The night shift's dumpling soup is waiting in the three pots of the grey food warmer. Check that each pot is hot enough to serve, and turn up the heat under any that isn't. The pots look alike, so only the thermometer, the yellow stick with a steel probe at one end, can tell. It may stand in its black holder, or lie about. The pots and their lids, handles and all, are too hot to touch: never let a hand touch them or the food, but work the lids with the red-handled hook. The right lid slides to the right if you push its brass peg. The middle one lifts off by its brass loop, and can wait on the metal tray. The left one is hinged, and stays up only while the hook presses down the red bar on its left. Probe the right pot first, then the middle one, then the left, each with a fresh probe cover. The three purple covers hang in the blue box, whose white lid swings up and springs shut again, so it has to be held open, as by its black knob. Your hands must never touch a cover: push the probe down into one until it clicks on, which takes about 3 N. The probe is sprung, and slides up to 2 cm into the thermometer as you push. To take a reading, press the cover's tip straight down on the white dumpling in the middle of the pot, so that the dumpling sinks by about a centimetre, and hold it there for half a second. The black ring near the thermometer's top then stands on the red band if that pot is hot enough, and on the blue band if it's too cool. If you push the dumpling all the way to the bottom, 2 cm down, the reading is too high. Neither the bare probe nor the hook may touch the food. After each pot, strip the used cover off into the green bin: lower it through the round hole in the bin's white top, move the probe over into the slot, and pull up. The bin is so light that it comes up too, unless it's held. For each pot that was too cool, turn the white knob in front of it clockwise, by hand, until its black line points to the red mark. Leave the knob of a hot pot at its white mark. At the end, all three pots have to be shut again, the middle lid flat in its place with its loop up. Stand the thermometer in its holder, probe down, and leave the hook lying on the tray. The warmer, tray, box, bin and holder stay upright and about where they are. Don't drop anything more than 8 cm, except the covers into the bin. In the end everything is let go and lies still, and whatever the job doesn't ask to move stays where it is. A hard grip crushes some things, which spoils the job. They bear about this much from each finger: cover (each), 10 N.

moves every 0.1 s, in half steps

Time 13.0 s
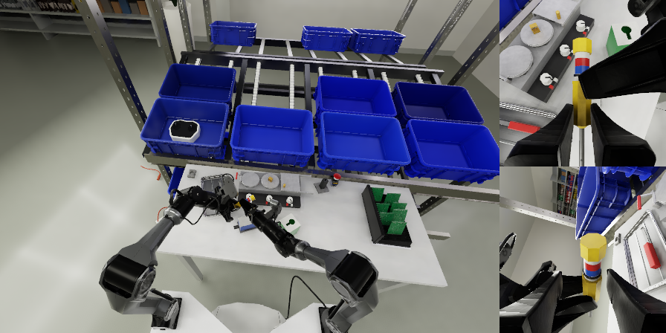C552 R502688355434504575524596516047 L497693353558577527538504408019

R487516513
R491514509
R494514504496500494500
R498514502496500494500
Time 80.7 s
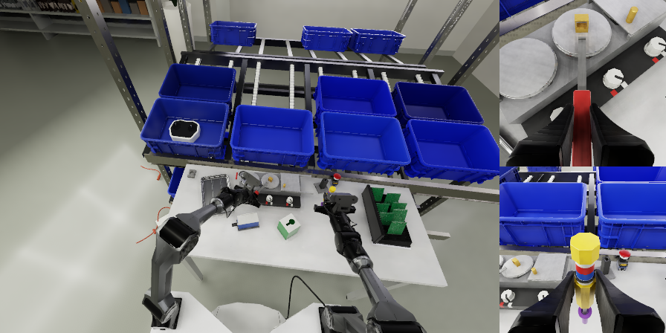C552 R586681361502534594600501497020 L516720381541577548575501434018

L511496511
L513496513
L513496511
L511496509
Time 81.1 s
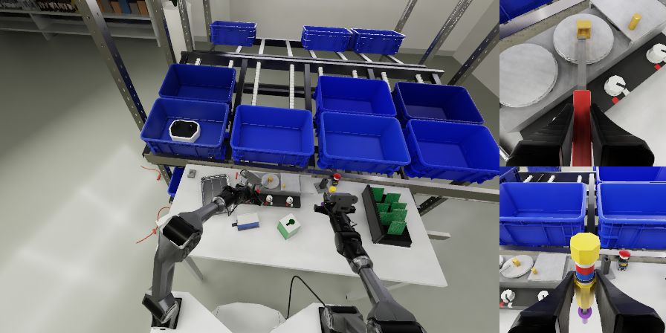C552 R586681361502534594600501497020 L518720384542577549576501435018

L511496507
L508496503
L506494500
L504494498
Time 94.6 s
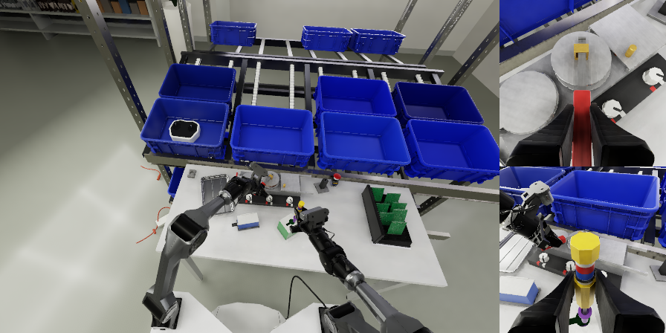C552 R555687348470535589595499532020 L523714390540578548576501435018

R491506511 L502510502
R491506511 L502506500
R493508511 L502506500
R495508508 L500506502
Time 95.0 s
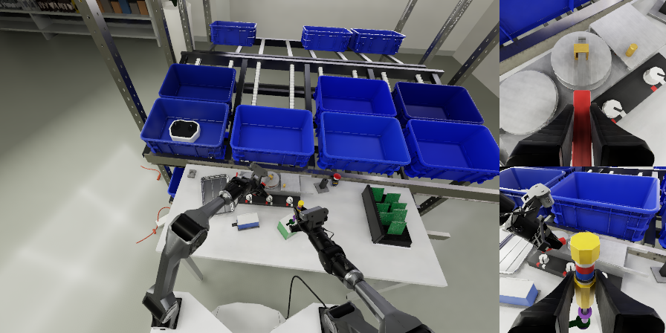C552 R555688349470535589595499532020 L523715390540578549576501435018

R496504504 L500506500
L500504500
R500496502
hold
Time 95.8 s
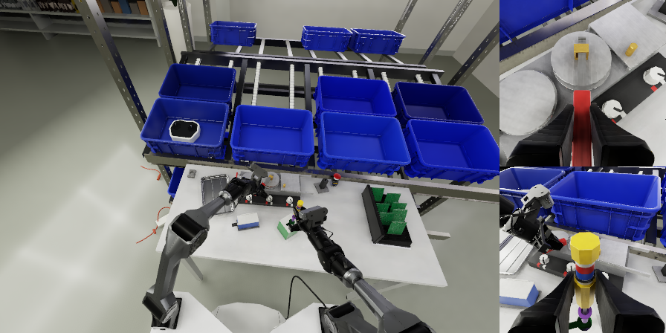C552 R555688350470535589595500532020 L524715390541577549576501435018

L500508500
L500516500
L500520500
L500516500
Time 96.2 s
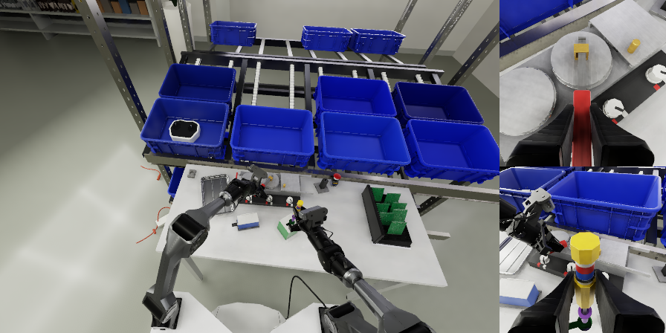C552 R554688350470535589595500532020 L524717390541577549576501435018

L500514500
L500514500
L500512500
L498514498
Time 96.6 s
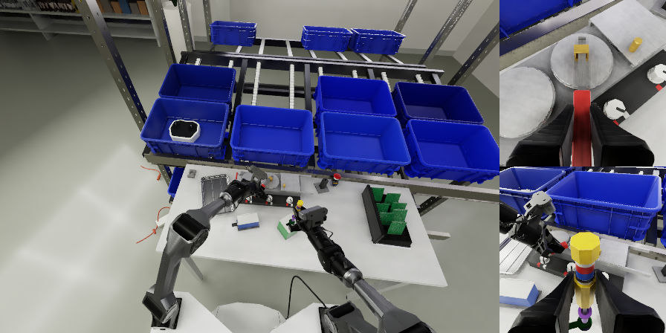C552 R554688350470535589595500532020 L524719390541577549576501435018

L498518496
L496516494
L493512490
L493510492
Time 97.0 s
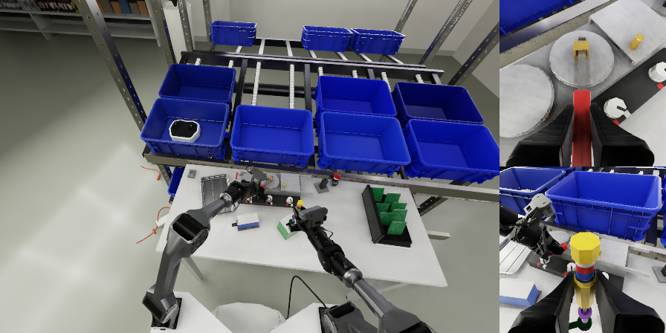C552 R554688350470535589595500532020 L524720389541577549576501435018

L494506494
L496500496
L496500496
L496500496
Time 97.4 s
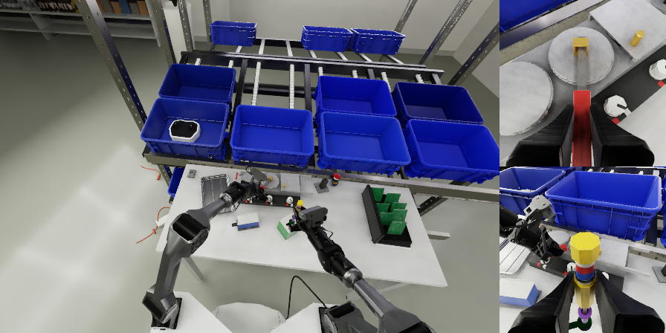C552 R554688350470535589595500532020 L523721389541577549576501435018

L496500498
L496498498
L498498498
hold
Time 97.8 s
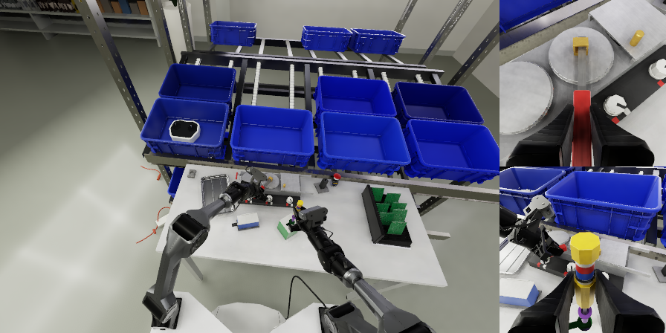C552 R554688350470535589595500532020 L523720389541577549576501435018

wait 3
L496502498
L494504496
L489506491
L487506487
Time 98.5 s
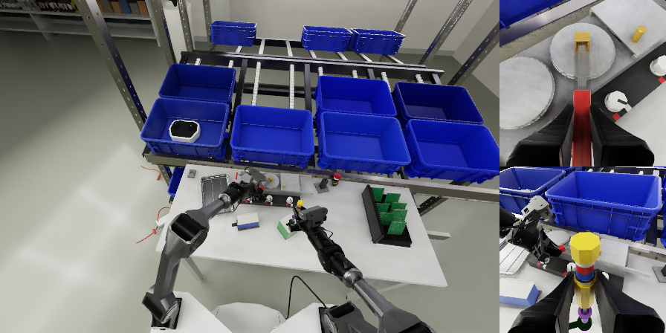C552 R554688350470535589595500532020 L522721388540578548576501435018

L487504485
L485506483
L480502479
L478500476
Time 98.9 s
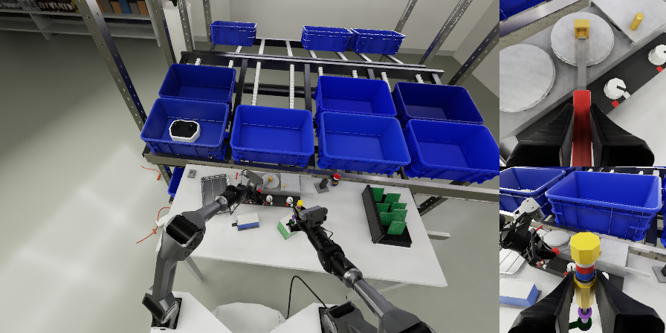C552 R554688350470535589595500532020 L518721384540578548576501435018

L478480474
L478460474
L486452469502502500490
L491454461500504500490
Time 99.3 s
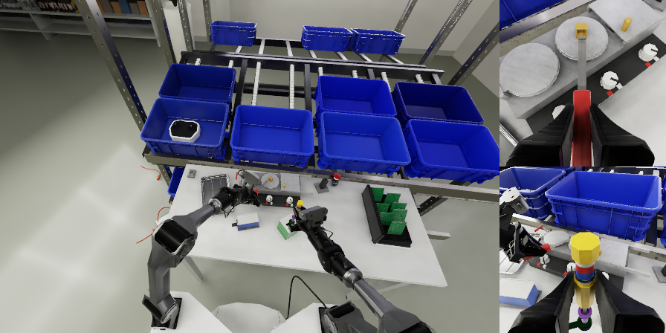C552 R554688350470535589595500532020 L515714379541576549576501435018

L506476443496508504490
L519494430492512507490
L530504422492514507490
L530508420492514507490
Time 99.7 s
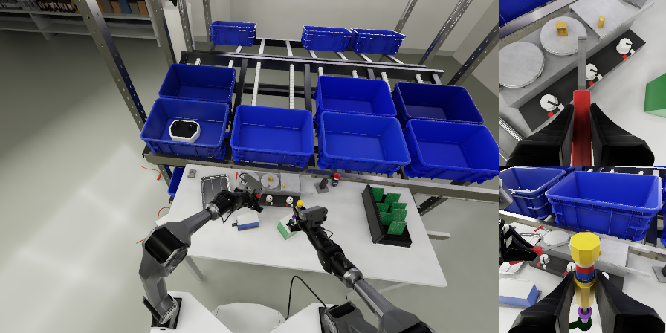C552 R554688350470535589595500532020 L517709369543578546572501431018

L530508420492516507490
L530508422493516509490
L530508422493516509490
L530510420493516509490
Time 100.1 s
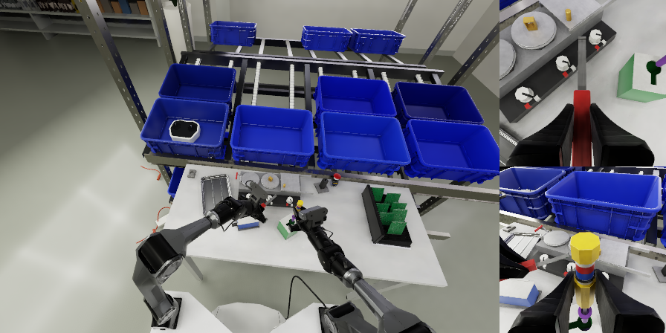C552 R554688350470535589595500532020 L522707356546579540566500425018

L530514420495518508490
L528518422495518508490
L528530424495518508490
L527542426495518508490
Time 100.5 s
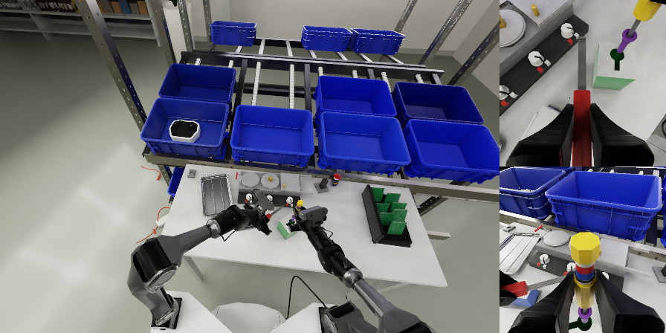C552 R554688350470535589595500532020 L526706346548580535560500420018

L522554440497516508490
L521558454498514506490
L514544477500508504490
L511532489
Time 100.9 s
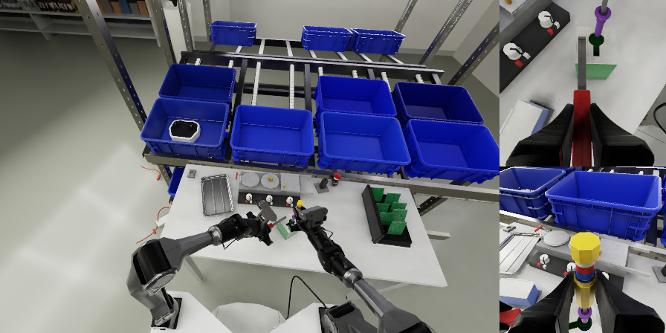C552 R554688350470535589595500532020 L528710337549581531554500416018

R498504500 L508528495
R498508500 L508526497
R498522502 L506528498
R500534502502500502490 L506528498
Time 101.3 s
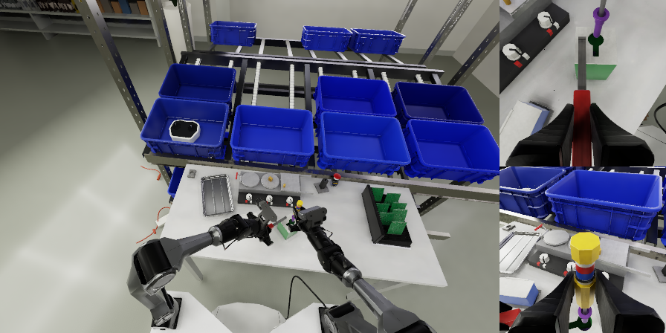C552 R554689350470535589595500532020 L529711337549581531554500416018

R500544502 L506524498
R500544500 L504518498
R500536500 L502508498
R500530500 L500508500
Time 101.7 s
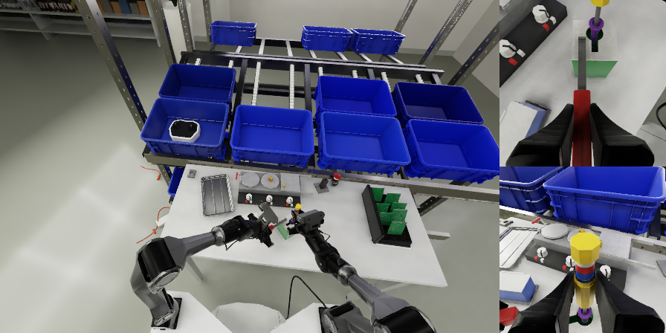C552 R554696350470535589595500532020 L529714337548582530553501415018

R500524500 L500508500
R500516500 L500510500
R500510498 L498514500
R500504498 L498516500
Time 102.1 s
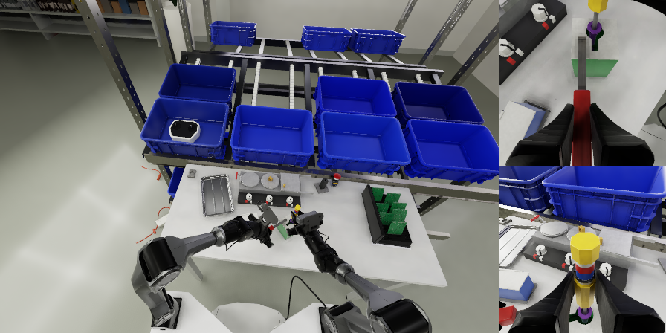C552 R554698350470534589595500532020 L529715337548582531553501415018

L498518500
L500518500
L500512500
L498508500
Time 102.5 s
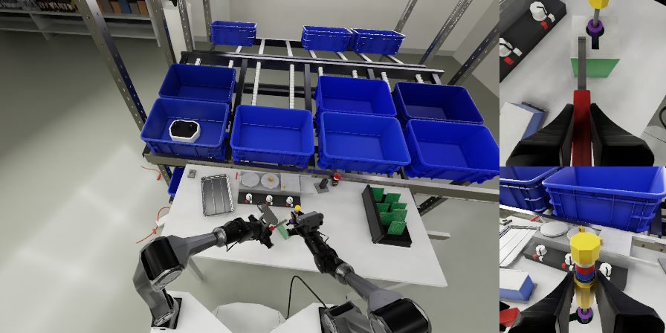C552 R554699350470534589595500532020 L530717337549582531553501415018

L496508498
L494508498
L494508498
L494508498
L494506498
L494506498
L494506498
L496506498
L496506498
L496506498
L496506498
L496506498
L496506498
L496504498
L496504498
L496504498
L496504498
L496504498
L496504498
L496504498
L498504500
L498504498
L498504498
R500506500
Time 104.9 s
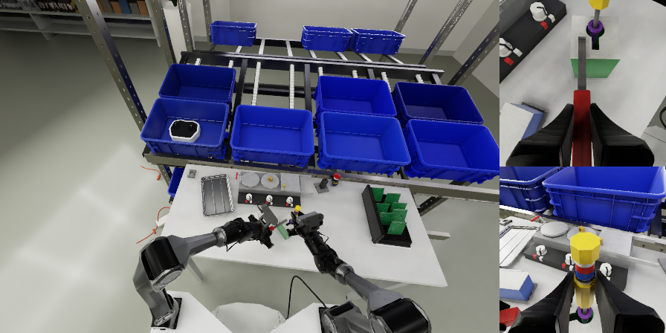C552 R554699350470534589595500532020 L530717337549582531553501415018

R500510500
R498518500
R498522500
R498522500500498500490
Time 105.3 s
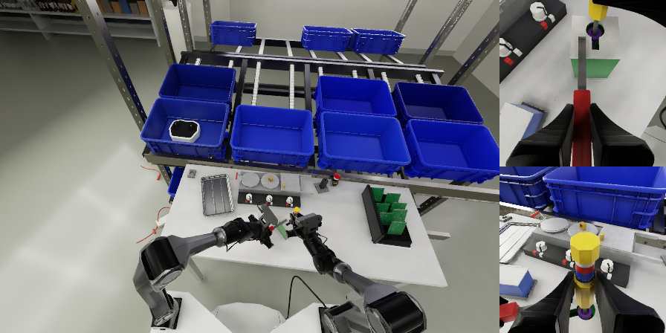C552 R554702350469534589595500532020 L530717337549582531553501415018

R500518500
R494510496502496502490
R485504491502494500490
R477500488502492500490
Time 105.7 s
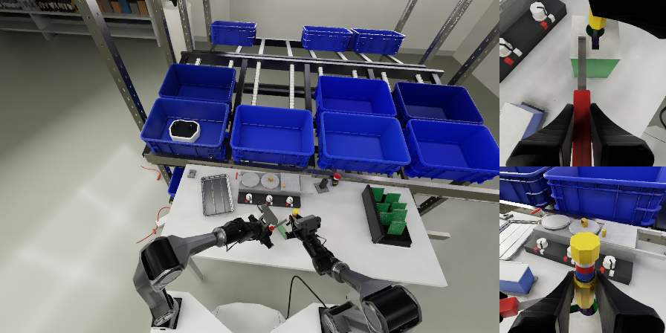C552 R554704349469534588594501533020 L530717337549582531553501415018

R471502484502490500490
R477496486502492500490
R485490491502494500490
R496476496
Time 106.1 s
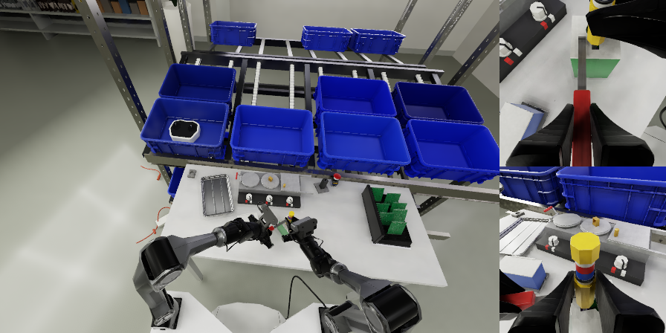C552 R549705347463534587592501539020 L530717337549582531553501415018

R500462498
R502450500
R502444502
R502438502
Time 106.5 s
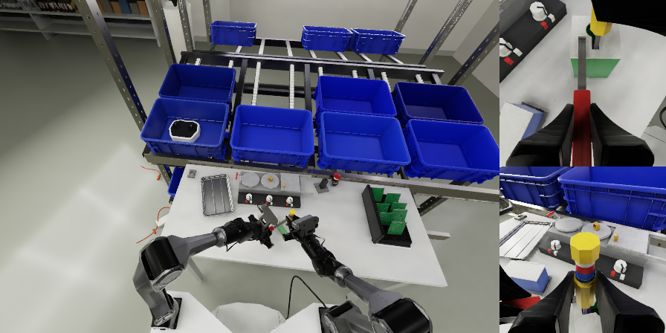C552 R549699346463535586592502539020 L530717337549582531553501415018

R504430504
R504424504502502498490
R506420504
R506414502 L498482500
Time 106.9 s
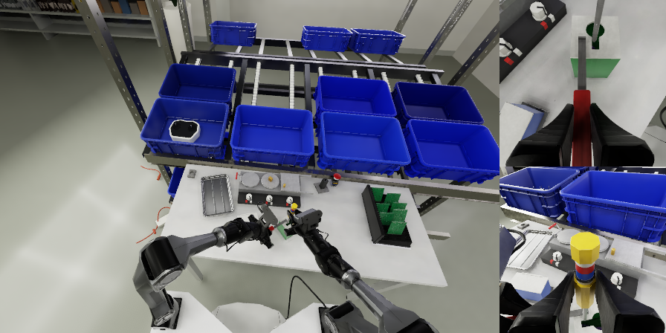C552 R549689347463534586592501539020 L530717337549582531553501415018

R506412500 L498464500
R506438498 L486446501
R506460498 L476428504500500500490
R490482501500498498490 L460438507502502498490
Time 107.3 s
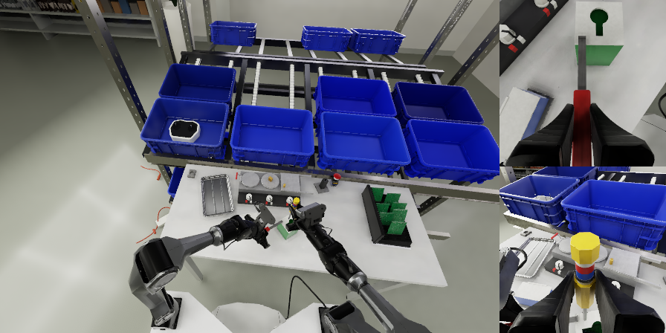C552 R548679347463534587592501539020 L524715335542586527553501415018

R474490504502492498490 L453446510504502496490
R450492508502486498490 L449454512506500494490
R433498511502482498490 L451456514505500492490
R423494514502480500490 L451458516507498491490
